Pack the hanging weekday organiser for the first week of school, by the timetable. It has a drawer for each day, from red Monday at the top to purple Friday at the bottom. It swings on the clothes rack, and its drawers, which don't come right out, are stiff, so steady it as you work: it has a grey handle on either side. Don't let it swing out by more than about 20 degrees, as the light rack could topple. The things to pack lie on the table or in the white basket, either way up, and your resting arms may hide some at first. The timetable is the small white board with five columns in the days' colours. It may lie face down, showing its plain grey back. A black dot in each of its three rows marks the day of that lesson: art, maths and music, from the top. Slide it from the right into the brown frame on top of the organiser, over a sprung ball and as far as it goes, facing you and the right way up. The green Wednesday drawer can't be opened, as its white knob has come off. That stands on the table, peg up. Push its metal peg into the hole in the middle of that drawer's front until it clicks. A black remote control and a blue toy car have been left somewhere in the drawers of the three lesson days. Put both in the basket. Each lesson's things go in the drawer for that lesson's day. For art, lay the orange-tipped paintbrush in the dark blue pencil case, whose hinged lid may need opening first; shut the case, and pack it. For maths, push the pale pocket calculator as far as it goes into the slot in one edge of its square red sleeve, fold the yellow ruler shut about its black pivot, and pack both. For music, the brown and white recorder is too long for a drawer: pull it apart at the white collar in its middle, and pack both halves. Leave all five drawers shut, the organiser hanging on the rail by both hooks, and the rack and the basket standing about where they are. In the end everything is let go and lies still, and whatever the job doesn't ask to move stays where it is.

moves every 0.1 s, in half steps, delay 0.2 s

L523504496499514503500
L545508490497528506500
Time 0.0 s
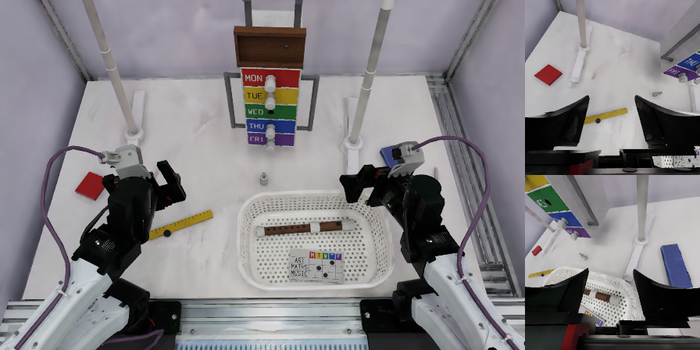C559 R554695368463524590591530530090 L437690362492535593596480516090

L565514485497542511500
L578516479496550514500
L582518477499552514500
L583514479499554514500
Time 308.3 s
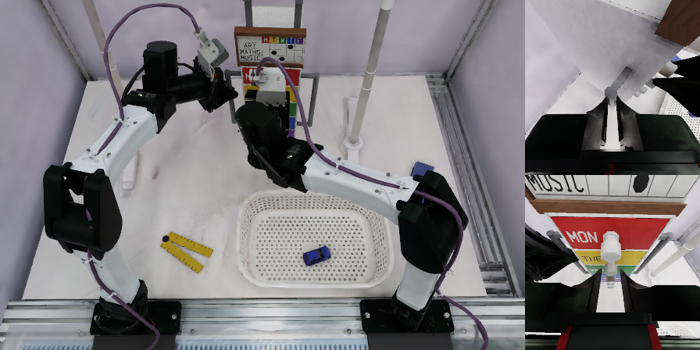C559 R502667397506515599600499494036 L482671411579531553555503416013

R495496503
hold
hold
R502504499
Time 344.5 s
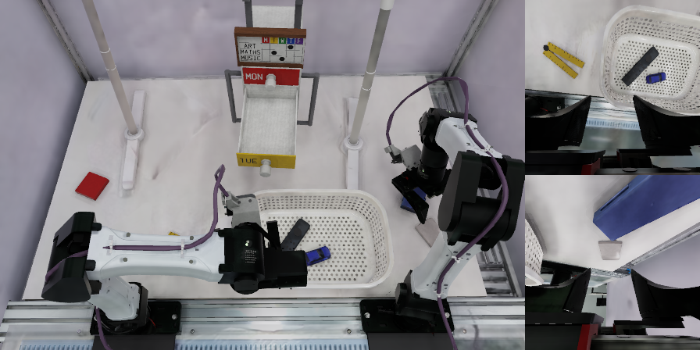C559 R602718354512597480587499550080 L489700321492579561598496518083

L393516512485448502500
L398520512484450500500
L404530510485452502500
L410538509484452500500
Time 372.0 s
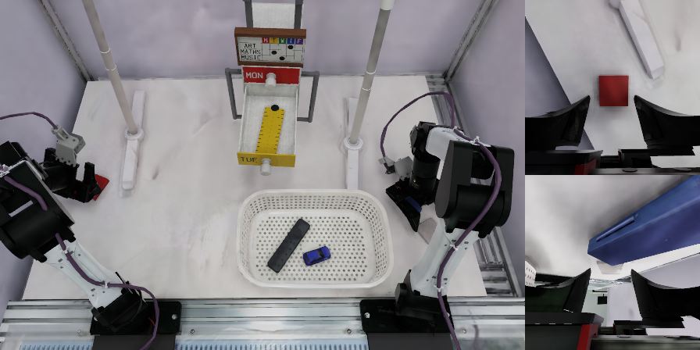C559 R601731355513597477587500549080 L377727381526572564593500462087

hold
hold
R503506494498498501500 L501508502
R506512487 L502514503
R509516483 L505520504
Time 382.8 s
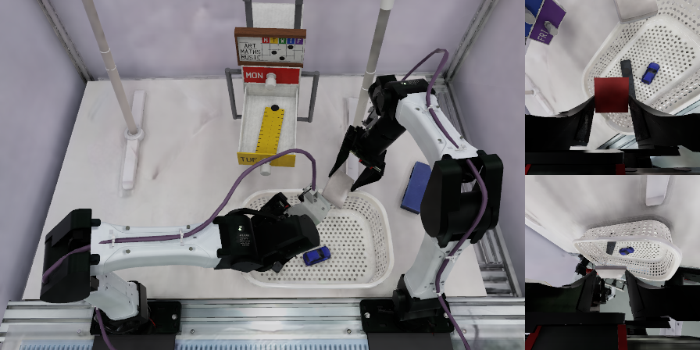C559 R543697364456589488584536459056 L509698337531567568569534436063

R501502506 L560464518515492486490
R500504504 L556462520514492485490
R502506503 L552462521512494486490
R501506502 L544462520513494487490
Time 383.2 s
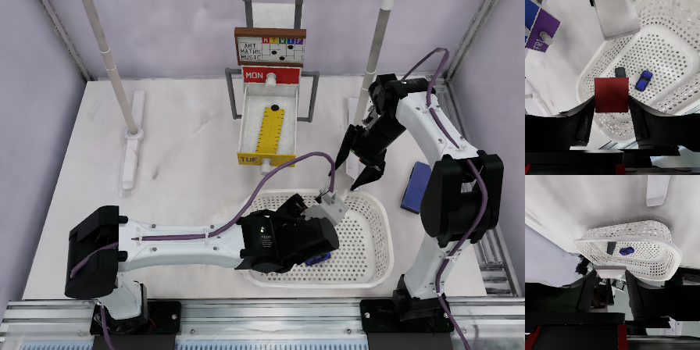C559 R543697365456589489584537459056 L516699337531566569568535436063

R501506502 L542462520513494487490
R501506502 L541462518513494487490
R501504502 L535462516512494488490
L535460516512494488490
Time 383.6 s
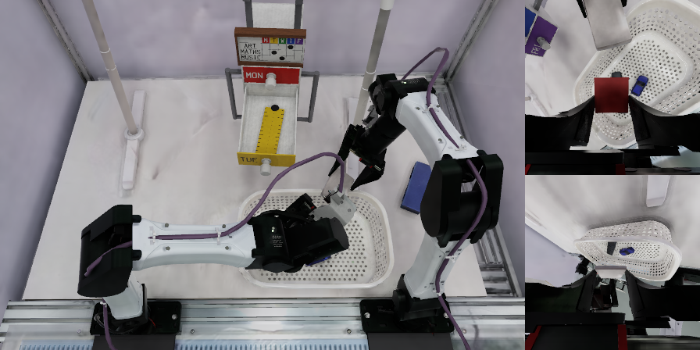C559 R543697365456589489584537459056 L520700338531566569569535436063

L535460516512494488490
L533462517513494490490
L528464516513494490490
L523464515513494490490
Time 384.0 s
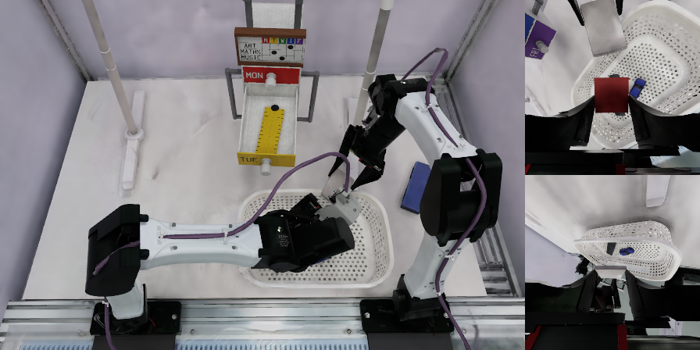C559 R543697365456589488584536459056 L523700338531565569569534436063

L518462515513494490490
L518460515513494490490
L518460515512494488490
L518460515512494488490
L517464513510494489490
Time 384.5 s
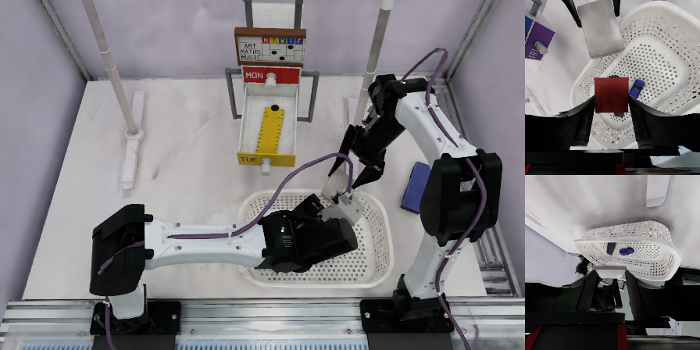C559 R543697365456589488584536459056 L524700338531565569569535436063

L512474509508496493490
L506488506505496497490
hold
L498506501
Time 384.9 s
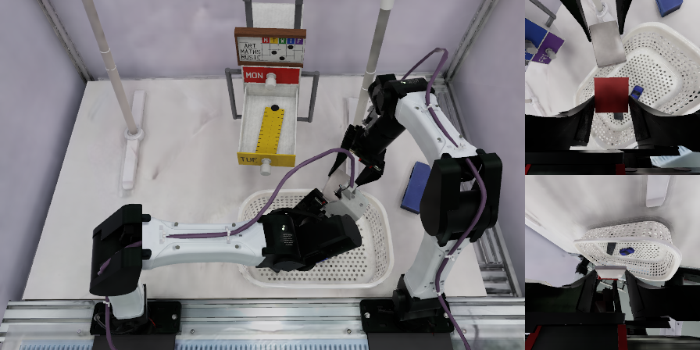C559 R543697365456589489584536459056 L526695340533560573572534439063

L499506498
hold
hold
hold
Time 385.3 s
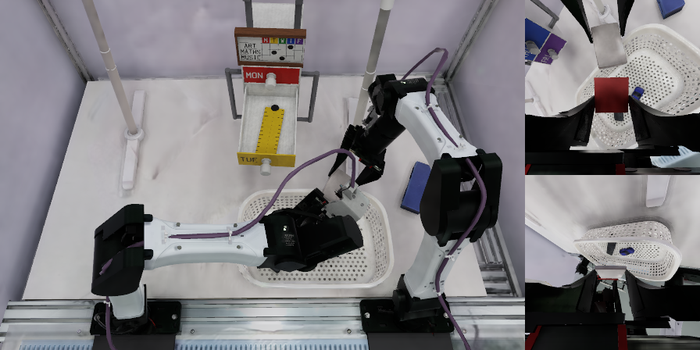C559 R543697365456589489584536459056 L527696340532560574572535440063

R497500495
R494500490498500501490
R492498486
R494498485
R494498485
R495498487
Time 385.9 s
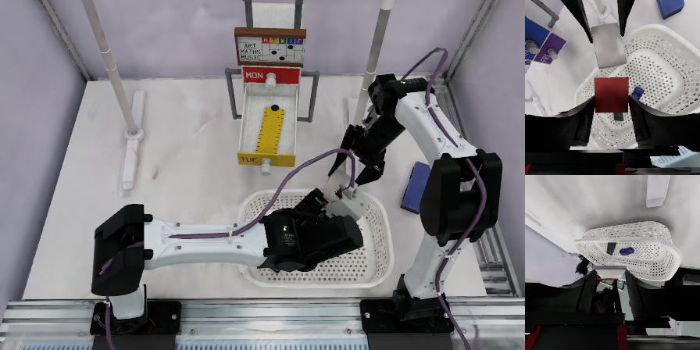C559 R543697365456589489584536459056 L527696340532560574572535441063

R495498487
R495498487
R496498486
R498498489
R498496492
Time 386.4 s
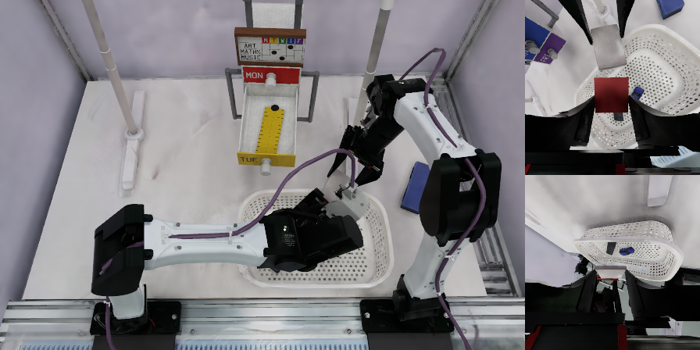C559 R543697365456589488584536459056 L527696340532560574572535441063

R498494497
hold
hold
hold
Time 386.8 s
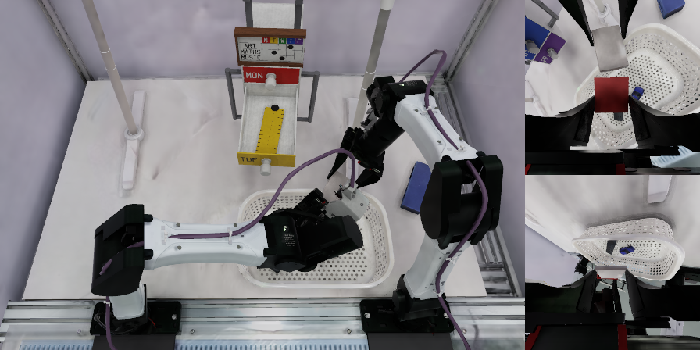C559 R543697363456589488584536459056 L526696340532560574572535441063

hold
R492502495499496503490
R486502492499494503490
R482502490501492502490
R481500491501492502490
R487498494501494502490
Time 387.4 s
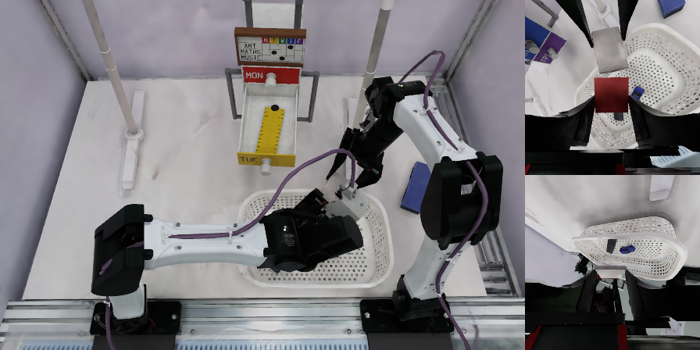C559 R542697363456589487584536459056 L526696340531560574572535441063

R494498497
R495500496
R495504499 L503498501
R495508499 L504498502
